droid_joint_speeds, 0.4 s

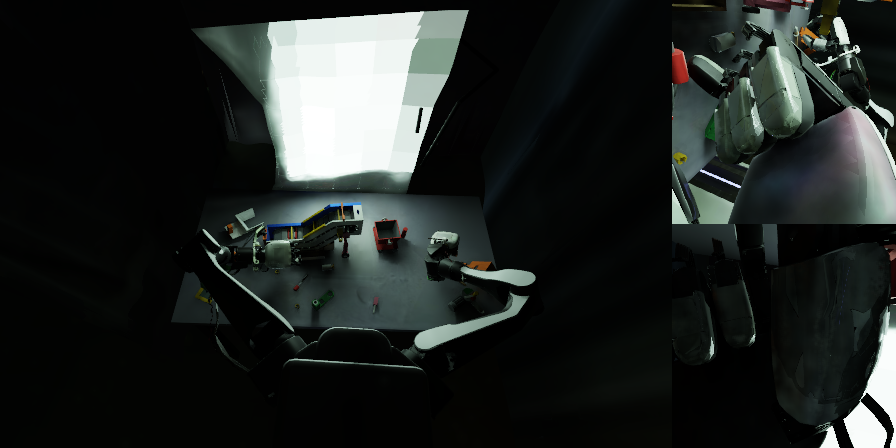R joints -38 -53 54 100 57 -138, 431 -309 57, 11 14 -98, -86 51 -2, 27, tips 30 97 74, 32 45 78, 27 73 8, 43 70 -3, 56 69 -17. L joints 75 -51 74 43 -82 70, 362 235 77, 12 -26 -96, 12 -95 28, 12, tips 28 -88 77, 28 -49 79, 22 -72 16, 38 -71 6, 54 -70 -5. Camera -198 31 1221, 54 4 -84, 9 -100 2

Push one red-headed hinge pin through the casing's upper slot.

[0.00, 0.00, 0.00, 0.00, 0.00, 0.00, 0.67, 0.000, 0.000, 0.000, 0.000, 0.000, 0.000, 0.000, 0.000, 0.000, 0.000, 0.000, 0.000, 0.000, 0.000, 0.000, -0.03, -0.01, 0.04, 0.01, 0.00, -0.04, 0.97, 0.000, 0.000, 0.000, 0.000, 0.000, 0.000, 0.000, 0.000, 0.000, 0.000, 0.000, 0.000, 0.000, 0.000, 0.000]
